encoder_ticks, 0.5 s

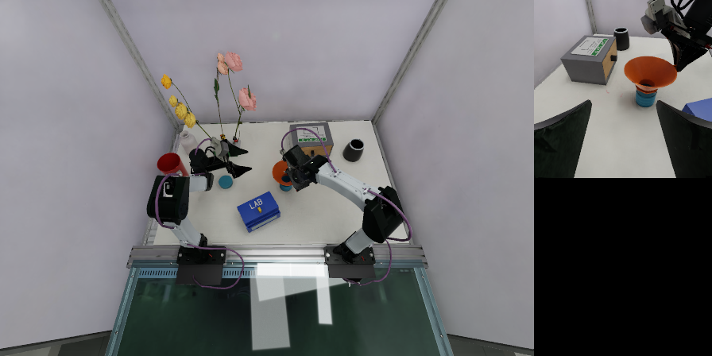R joints 39 90 71 -48 4 11, 262 -98 124, 34 19 -92, -47 88 1, 7. L joints -5 99 41 68 70 -8, 359 114 199, 26 -96 6, -97 -26 -1, 86. Camera -170 0 962, 50 3 -87, 0 -100 -3
2494,3076,2858,1500,2093,2171,7,1990,3177,2512,2823,2844,1954,86

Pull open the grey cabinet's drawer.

2492,3084,2862,1502,2088,2171,31,2004,3107,2622,2533,2858,2055,87
